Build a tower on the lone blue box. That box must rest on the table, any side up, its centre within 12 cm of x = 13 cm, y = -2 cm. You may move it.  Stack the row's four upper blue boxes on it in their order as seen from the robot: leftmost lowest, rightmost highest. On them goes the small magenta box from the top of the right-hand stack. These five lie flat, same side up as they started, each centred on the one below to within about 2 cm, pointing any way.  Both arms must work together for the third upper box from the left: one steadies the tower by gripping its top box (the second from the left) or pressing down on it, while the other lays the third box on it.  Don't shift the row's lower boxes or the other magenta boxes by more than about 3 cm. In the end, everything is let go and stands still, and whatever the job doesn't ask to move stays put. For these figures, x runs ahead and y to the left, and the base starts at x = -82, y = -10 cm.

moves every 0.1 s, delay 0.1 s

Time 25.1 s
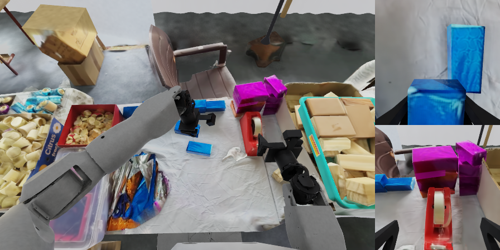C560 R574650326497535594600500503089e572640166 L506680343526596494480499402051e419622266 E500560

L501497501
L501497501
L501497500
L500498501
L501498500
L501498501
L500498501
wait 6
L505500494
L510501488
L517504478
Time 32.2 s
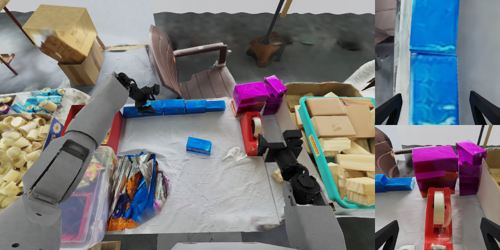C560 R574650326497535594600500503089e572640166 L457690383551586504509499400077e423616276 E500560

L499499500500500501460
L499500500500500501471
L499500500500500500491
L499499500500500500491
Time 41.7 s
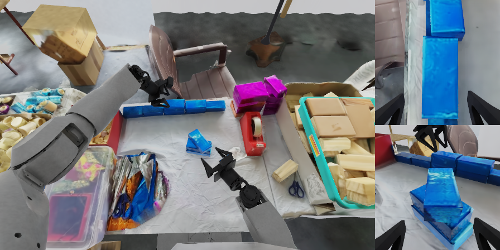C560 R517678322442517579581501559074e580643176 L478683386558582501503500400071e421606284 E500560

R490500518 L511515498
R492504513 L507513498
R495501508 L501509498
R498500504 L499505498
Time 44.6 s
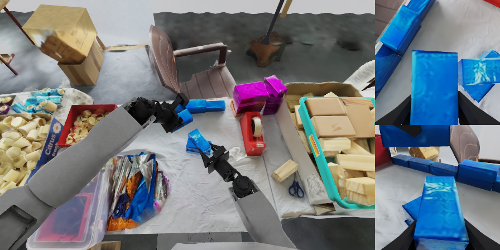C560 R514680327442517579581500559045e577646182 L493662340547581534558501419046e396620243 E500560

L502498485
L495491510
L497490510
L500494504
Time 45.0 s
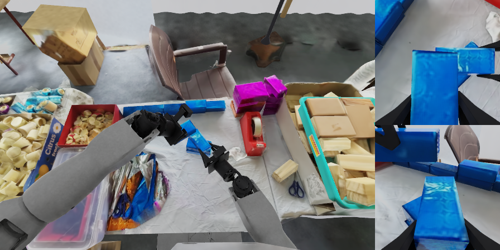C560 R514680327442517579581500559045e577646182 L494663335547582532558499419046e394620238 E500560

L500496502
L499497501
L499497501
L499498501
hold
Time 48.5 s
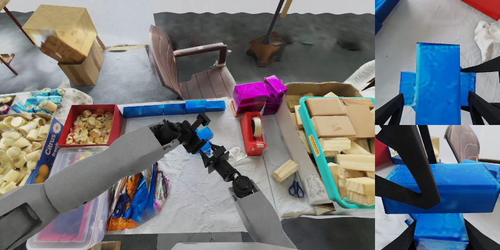C560 R514680327442518579581500559051e577646181 L508668331547582533559499419073e396617248 E500560

R505495493501500500523 L488474503500503501500e479469518
R510492486501500501505 L487474513500505501500
R523488476500501500500 L488474534503505501500
R535485470 L492483538502506501500
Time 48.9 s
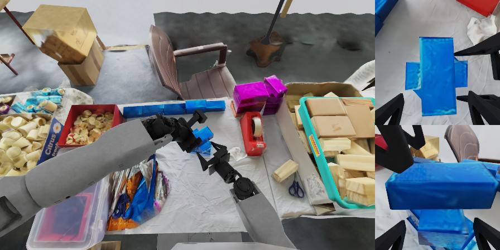C560 R517678323443518580581500558073e580644177 L504660333548583529553498415073e391609253 E500560

R546477475497501498500 L495497545501509502500e505469542
R550473483494501497500 L500499553501512502500e512467549
R555463495493502496500 L502505567501518502500e523465559
R557457504493503496500 L501507584502522503500e536465567
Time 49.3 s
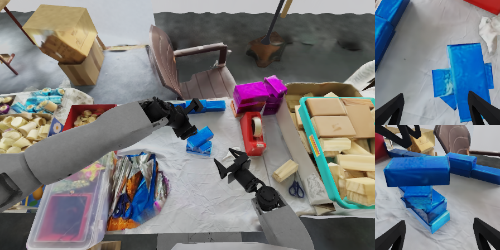C560 R538671316446527580583502556073e590639169 L502664343550584521543497410073e393601265 E500560

R557455508492503495500 L499512594502524504500e548468570
R556456509492503495500 L499517596501525504500e559473570
R531470506496501497500 L499512575501519504500e550480554
R530473508495501497500 L500511566501516504500e551485545
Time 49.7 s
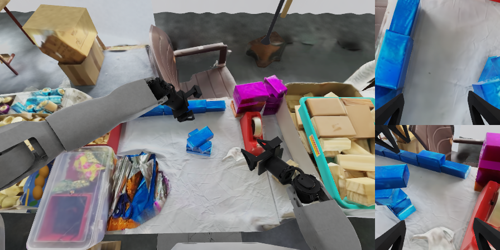C560 R560656320453539579586500551073e601637170 L501670366551585511523498403073e404595281 E500560

R538471509491502497500 L502509558501512503500e551490537
R552463521492504495500 L506507540501508501500
R551461529494503494500 L508504524501505500500
R542471535492502495500 L509501507
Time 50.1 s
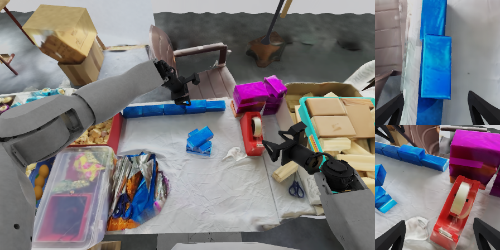C560 R577648326459553575588503547073e611636179 L502672384550586506510501401073e418593292 E500560

R542477541492502495500 L504502501
R543482550492503494500
R542483557493503494500e539487568
R541486562492503495500e540480573
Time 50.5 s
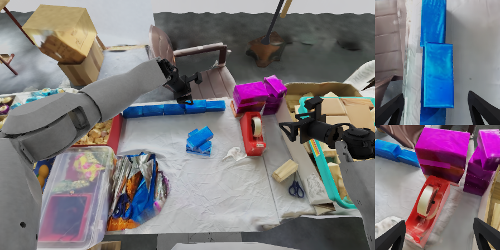C560 R592644341466564569590502543073e622634199 L502673384550586505510500400073e420593293 E500560

R545488568491503494500e561458577
R548486567492504494500e564448574
R549485566493503494500e560444571
R547485557495503494500e548450560
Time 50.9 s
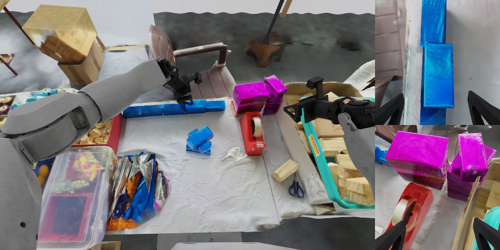C560 R600644357468571563591503542073e634627218 L502673384550586505510500400073e420593293 E500560

R542485548496503495500e537457549
R530486533498503497500e524469532
R519486519e514481517
R507489507
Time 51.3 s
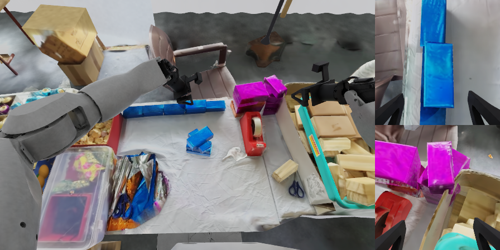C560 R611641370475575562593500538073e643617230 L502673384550586505510500400073e420593293 E500560

R498496500
R495499499
R496498499
R498497499
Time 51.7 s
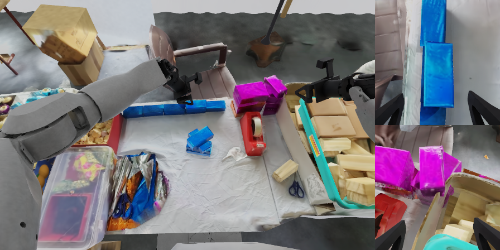C560 R611641370475575561592500538073e645615231 L502673384550586505510500400073e420593293 E500560

R498497500
R499498500
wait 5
L502505499
L505512499
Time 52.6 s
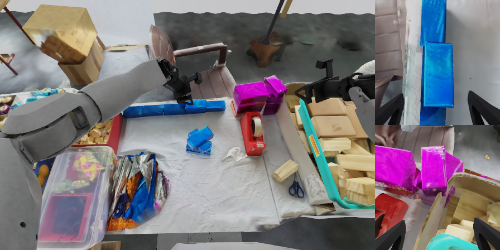C560 R611641369474575561592500538073e645615230 L502673384550586505510500400073e421594293 E500560

Re510487501 L510524498
Re514484501 L518532496
R503498499 L520528495
R507493503 L517521496
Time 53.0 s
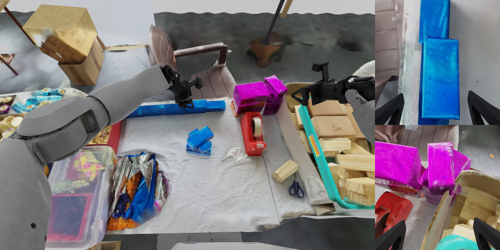C560 R610641369473575561592501539073e647613230 L505684384550586505510500401073e426597293 E500560

R501498501e512484502 L512513499
R497503499e515480501 L508510501
R502500499 L505503502
R506495502 L502500502
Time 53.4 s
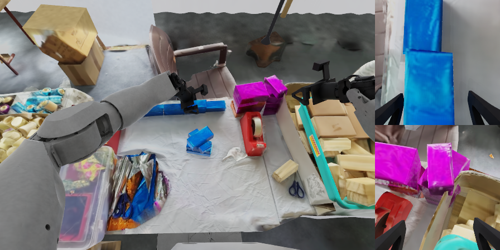C560 R610642369473575561592501539073e650610231 L510689383550586504509499400073e432600293 E500560

R500498501 L501498501500501500462
R497502499 L501497501500501500462
R498502498 L500497501500500500475
L500498501500500500490
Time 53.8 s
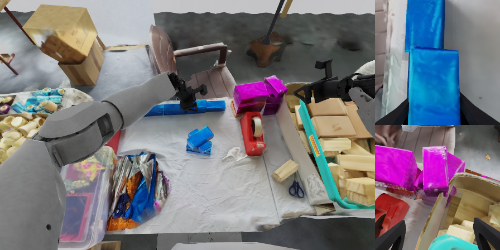C560 R610641369474575561592501539073e651609231 L509690383550586504509500400046e432600293 E500560

L500498501500500500490
L501497500500500500490
L499493500
L498487501
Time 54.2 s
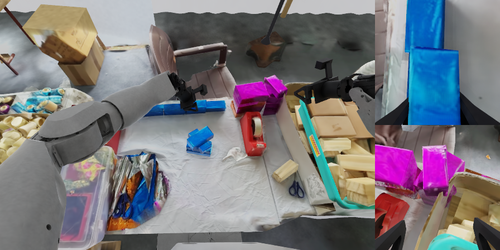C560 R610641369474575561592501539073e652607231 L509690383550586504509499400046e431600293 E500560

Re509486502 L496475501
Re512482503 L491466502
R503496501 L489459502501503500490
R504493503 L489458501501507500490e480484501
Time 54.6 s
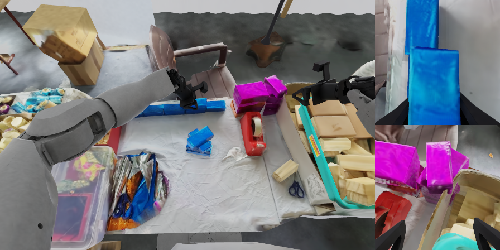C560 R611641369474575561592501539073e654605232 L507680381550587503507499400046e426596294 E500560

R495501507499499499500e506487511 L492463496501511500490e485485501
R490506511497499499500e504486519 L494470491500513499490
R488504523495499499500 L496477485500515499490
R492493536496500498500 L497478487501514500490
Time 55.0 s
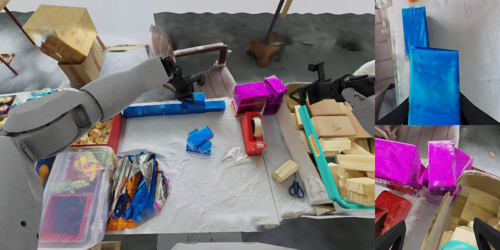C560 R607645372474578557592501540073e653603238 L505669378550586494489499401046e420591294 E500560

R488495541494499497500 L497480486501514500490
R478503538492498498500e485486554 L498481485501515500490
R479506537492498497500e489476554 L499484481500516500490
R484508537492498497500e491469555 L500485479500516500490
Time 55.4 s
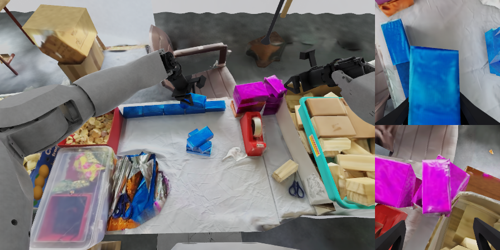C560 R602646382476582551591501542073e648602251 L504663371547587483468499405046e417587295 E500560

R488511538493499496500e488472553 L501485473501520499490
R490513539494499496500e484475551 L501483467501524499490
R491514535495500497500e485480543 L500483465500523500490
R490517528497500499500e486485534 L501483467500520500490e491498496
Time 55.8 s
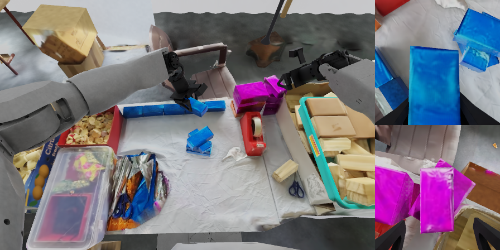C560 R601651390479586546590499543073e645597261 L505658358540586470441499419045e414584295 E500560

R494509519e493486523 L501485475501514500490e492501494
R499499510 L501490481501508499490
R501491504 L499497488500503500490
R505497500 L498500495
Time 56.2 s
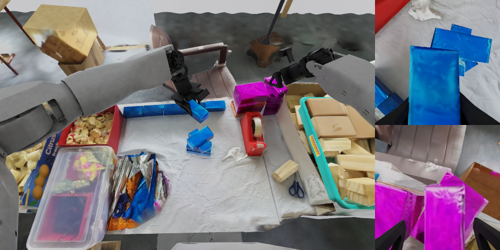C560 R596653395478587544590501544073e642595268 L505653350536587466431500428045e412583294 E500560

R505500499
R504500499
hold
hold
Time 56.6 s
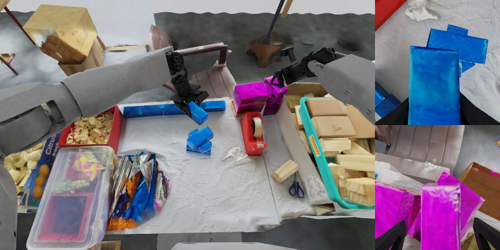C560 R598654394478587544590501543073e643594268 L505654350536587466430500428045e411583293 E500560

hold
hold
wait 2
R500503502500500500496 L502500493
R500508505499499500500 L505502486
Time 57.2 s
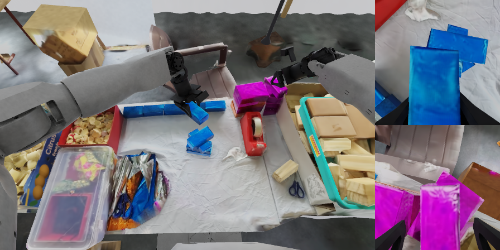C560 R598654395478587545590501543073e643594268 L505654350535587466430500428045e411584293 E500560

R498512507 L509505474
R497511508e495494511 L512507467
R491511508e495494511 L511509466
R493510508 L509510470
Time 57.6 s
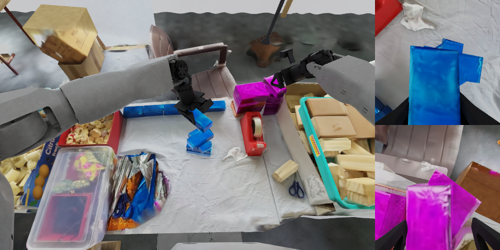C560 R597658397477587544590501544069e641593271 L510656339536587466430500428045e409585291 E500560

R498511508 L507511477e497512491
R497514505 L505511481e498513491
R498514501 L504514485
R500512498e500493504 L503515488
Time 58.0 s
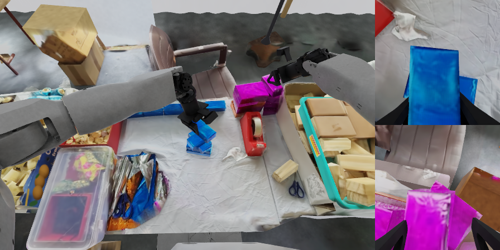C560 R596658401476585546590502544069e639592274 L512660332536587466430500428045e408589288 E500560

R503512496499500497500e503491503 L501514495
R507509496499501496500 L501513498
R508510495498501497500 L501507500
R508510495498501497500 L501502500
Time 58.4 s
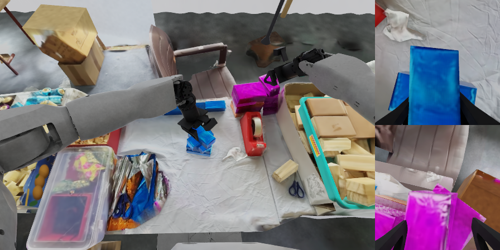C560 R593659401475585546590502544069e639590275 L511665331535587466431499428045e408591287 E500560

R508509495498501497468 L502499499500501499528
R507509495498501497468 L502499500500501499528
R509509496499501496480 L502499500500500500521
R509511494498501496500
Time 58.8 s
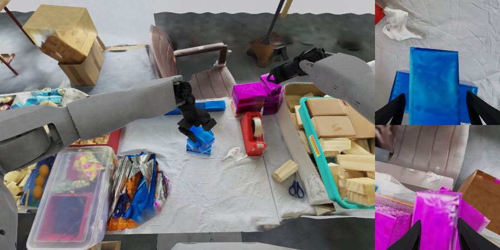C560 R593658402475585546590503544035e639590275 L512666330535587465430500428072e408592287 E500560

R506509495499501497500
R506509495
R506510495
R506509495
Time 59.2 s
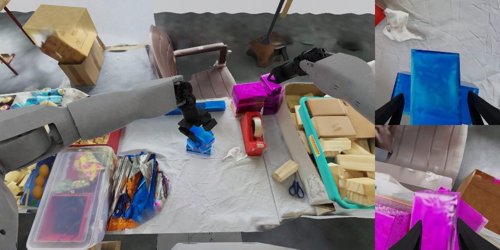C560 R594658402475585546590502544037e640590275 L512665330535587465430500428072e408591287 E500560

R505504494 L497492502
R506498493 L495485505
R505481491e513483497 L490477508
R501466490e517476496 L487471512
R495451491499498502500 L479471516500500500513e487489497
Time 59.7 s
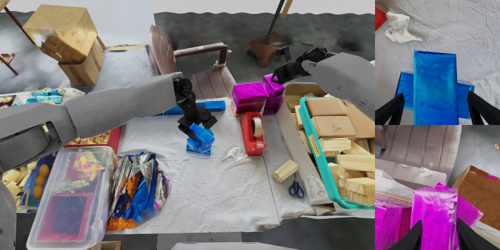C560 R597656397480588543590499543037e643587273 L510659332535587465430499429072e406589287 E500560

R491439497502497502500 L474475516500500500513e486490495
R480448491503496502500 L469480515500500500508
R471462483502496503500 L463484514
R456484469500494503500e512488491 L458485517
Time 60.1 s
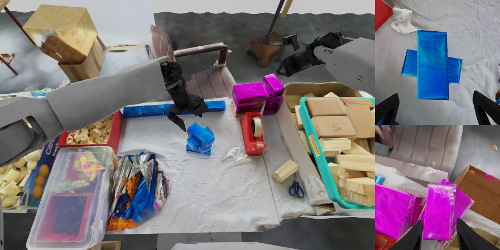C560 R593638394479587545589498545037e648581271 L500651337535586464429499429084e401585286 E500560

R447501459499493502500e510491491 L454487519
R439500455500491502500 L448487522
R437492458502490503500 L443489522
R437496455501490503500 L447492520
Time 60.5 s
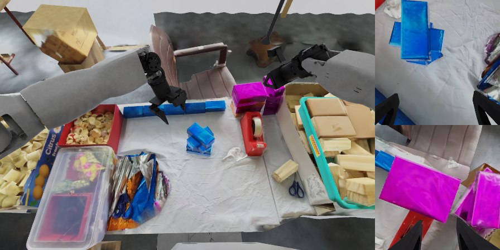C560 R574641377475588541584498554037e651581267 L482647344535586464429500430084e395581282 E500560

R437499453500490503500e500498501 L453493518
R436503451499490503500e498497505 L468493512
R435499452499490503500 L478494509
R436489460502491503500 L490496504
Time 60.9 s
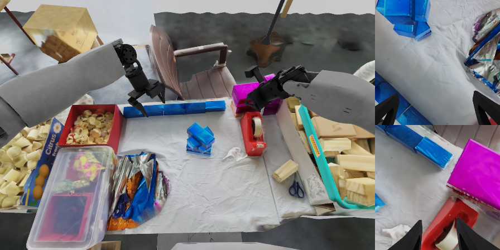C560 R555645357472589537577498563037e650583267 L467645349535587465431499428084e390578279 E500560

R432494455501491504500 L497497501
R438500455499492504500e487502516 L499498500e497490502
R446503458498493503500e487498518 L499498500e497488502
R462494475499495502500 L498495502
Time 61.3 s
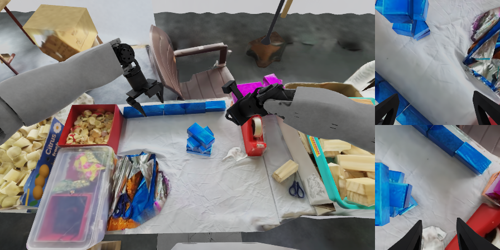C560 R534650339467589532571500571037e646586270 L466646349535587464430498429084e390577280 E500560

R471483492502498503500 L500493503
R482489494501499503500
R490494495e499489507 L499502498
R493495496e500488507
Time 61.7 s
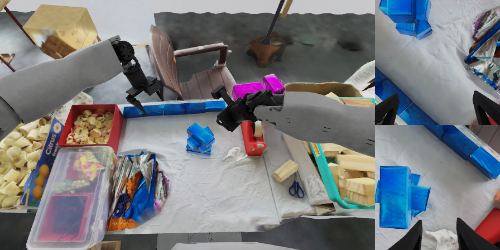C560 R528647338466588535570499571037e644585273 L467644350535587465430499429084e390576280 E500560

R495491499
R494486504 L500498500
R494491500 L500498501
R496496498
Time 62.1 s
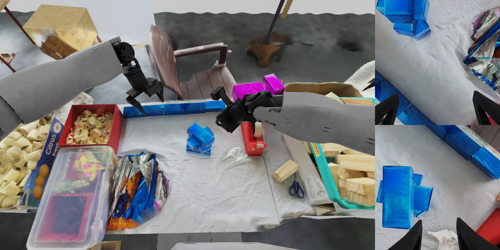C560 R528646338466587535570499572037e644584274 L467644350535587465430499429084e390576280 E500560

R497497498
R498498499
R499498500
hold
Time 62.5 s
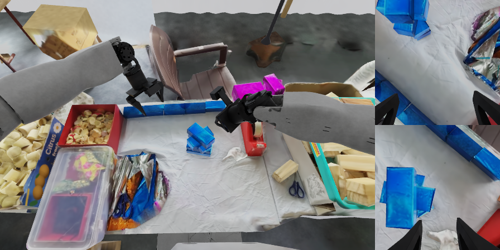C560 R527645338465587534570500572037e644583274 L467645350535587464430499429084e390576280 E500560

hold
R507498504500500500535
R514498509500501500535
R529496521500504499523
R543496532501506499505e515475495
